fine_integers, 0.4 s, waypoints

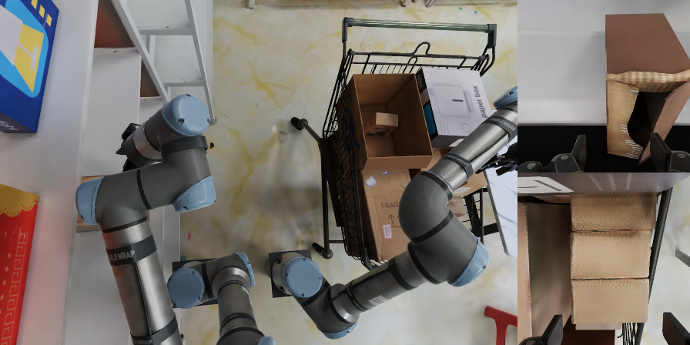R 277 -846 889, -19 18 -96, -11 -98 -16, 87. L 312 273 1138, -1 64 -77, -100 -2 0, 60. Camera 74 3 1863, 26 -7 -96, -9 -99 5
27725,-84620,88918,-29472,1410,2946,8750,31181,27262,113800,-18339,18060,6687,6004

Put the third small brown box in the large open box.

27090,-83804,84467,-29292,1502,2770,8735,31173,27259,113798,-18341,18066,6692,5970
